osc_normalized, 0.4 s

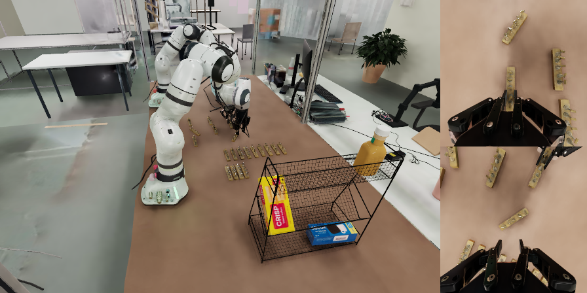R 446 -141 74, 0 -1 -100, 90 43 -1, 46. L 435 106 17, 0 -26 -97, -100 -2 1, 22. Camera 41 -1402 865, 17 81 -57, 98 -21 0

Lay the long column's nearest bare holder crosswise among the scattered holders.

[0.001, -0.003, -0.003, 0.000, 0.000, 0.000, -0.04, -0.004, -0.001, -0.001, 0.000, 0.000, 0.000, 1.00]
